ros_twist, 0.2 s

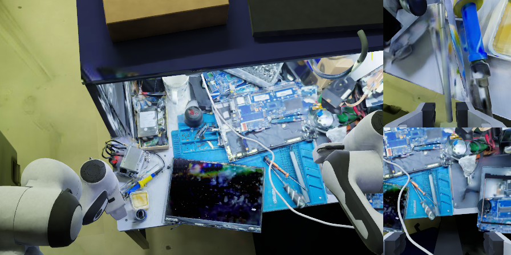R 327 -395 298, -2 2 -100, -3 -100 -2, 78. L 340 286 15, -2 -1 -100, -90 -44 2, 21. Camera 10 44 1548, 33 -2 -94, -7 -100 0

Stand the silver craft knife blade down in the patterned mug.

right_twist: {linear: {x: 0.000, y: 0.000, z: 0.000}, angular: {x: 0.00, y: 0.00, z: 0.00}}
right_gripper: {position: 0.078}
left_twist: {linear: {x: -0.005, y: 0.002, z: 0.001}, angular: {x: 0.00, y: 0.00, z: 0.00}}
left_gripper: {position: 0.021}
